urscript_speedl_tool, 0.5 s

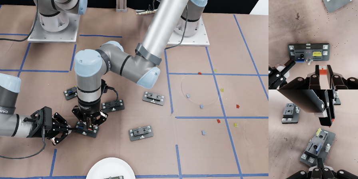R -205 778 251, 72 68 16, 22 0 -98, 0. L -127 732 253, -7 95 -30, 97 -2 -26, 16. Camera 798, 5 86 50, 100 -6 0

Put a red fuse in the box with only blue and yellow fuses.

speedl(in_tool([0.000, 0.000, 0.000, 0.00, 0.00, 0.00]), a=5) # right
rq_move(254) # right
speedl(in_tool([0.000, 0.001, 0.000, 0.00, 0.00, 0.00]), a=5) # left
rq_move(255) # left
